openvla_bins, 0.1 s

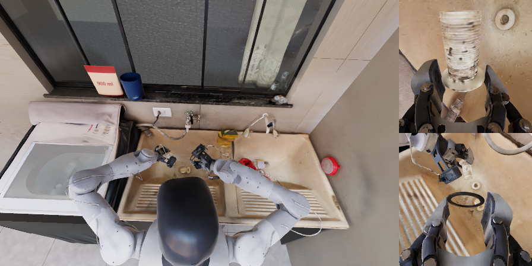R -34 143 993, -74 -16 65, 60 -60 53, 49. L -236 139 1215, 31 -2 95, -49 85 18, 60. Camera 1292, 3 -63 -78

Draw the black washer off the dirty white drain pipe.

134 129 126 124 134 127 73 127 134 138 118 124 129 82
